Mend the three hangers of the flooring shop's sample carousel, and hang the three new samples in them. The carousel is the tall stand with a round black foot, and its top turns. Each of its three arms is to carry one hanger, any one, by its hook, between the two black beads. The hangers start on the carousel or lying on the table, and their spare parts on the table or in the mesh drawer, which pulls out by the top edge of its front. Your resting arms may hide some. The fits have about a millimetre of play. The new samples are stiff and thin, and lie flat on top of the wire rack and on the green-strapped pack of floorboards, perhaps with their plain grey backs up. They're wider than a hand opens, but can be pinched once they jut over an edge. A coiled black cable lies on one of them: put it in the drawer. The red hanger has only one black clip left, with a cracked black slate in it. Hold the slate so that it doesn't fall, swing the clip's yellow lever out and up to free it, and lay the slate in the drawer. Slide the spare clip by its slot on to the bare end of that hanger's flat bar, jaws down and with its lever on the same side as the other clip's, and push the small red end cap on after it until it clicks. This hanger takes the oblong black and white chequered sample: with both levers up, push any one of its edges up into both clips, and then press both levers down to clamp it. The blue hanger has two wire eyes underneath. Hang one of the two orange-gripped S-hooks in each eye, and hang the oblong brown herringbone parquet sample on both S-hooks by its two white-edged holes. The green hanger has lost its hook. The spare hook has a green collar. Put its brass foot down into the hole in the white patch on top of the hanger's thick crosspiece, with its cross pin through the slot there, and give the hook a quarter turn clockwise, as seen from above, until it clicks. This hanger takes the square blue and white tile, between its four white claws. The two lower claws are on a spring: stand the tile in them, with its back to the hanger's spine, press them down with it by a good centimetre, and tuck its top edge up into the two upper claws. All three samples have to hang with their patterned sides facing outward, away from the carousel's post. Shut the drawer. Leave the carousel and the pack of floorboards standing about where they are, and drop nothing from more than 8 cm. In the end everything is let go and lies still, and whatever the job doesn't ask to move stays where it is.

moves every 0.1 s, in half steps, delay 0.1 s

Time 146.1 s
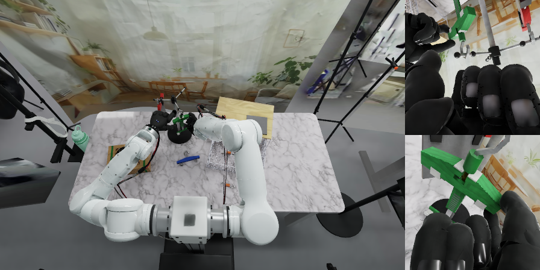C558 R484752437472499596512401503021e535659348 L464725410546581537505456590036e382733309

hold
hold
hold
hold
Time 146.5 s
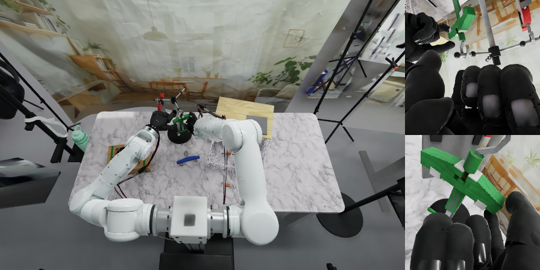C558 R484752437472499596512401503023e536659348 L464725410546581537505456590036e382733309

R506500481
R513500460
R537506469496498496506
R559508490493496493506
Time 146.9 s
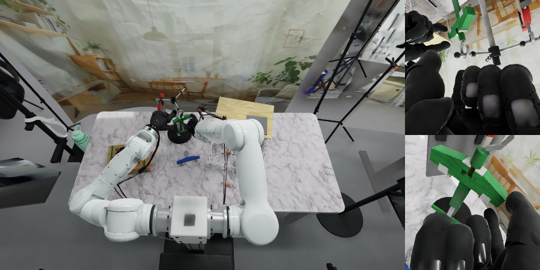C558 R487752432471500596511401504025e537657347 L464725410546581537505456590036e382733309

R575506513493498490508
R574508520493498490506
R573506527495498490500
R550502520498500493500
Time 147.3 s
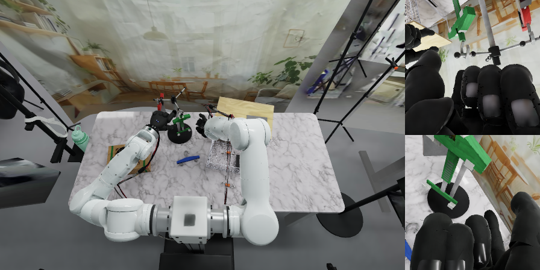C558 R501753435468507595504400508031e542655347 L464725410546581537505456590036e382733309

R550506517497502492506
R557510518494500489506
R574508526495500487500e527508506
R549506518497500492500e523508505
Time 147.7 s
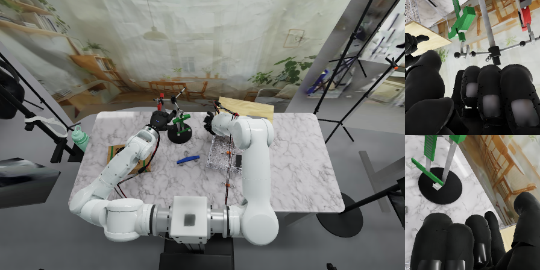C558 R512754439469512594496401511036e545656347 L464725410546581537505456590036e382733309

R550508517497502492505
R557510518495500487505
R574508526495500485500
R547504517495500490500
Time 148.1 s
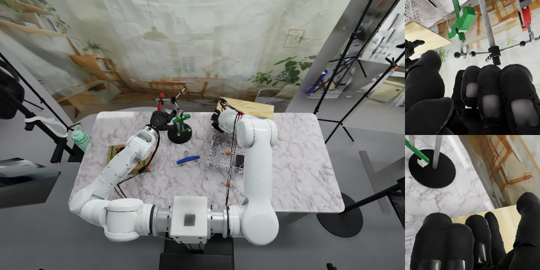C558 R523756442470517594489402514040e548657348 L464725410546581537505456590036e382733309

R549506515497502489506
R559508519495500485506
R573510524495500482500
R547504517497500489500
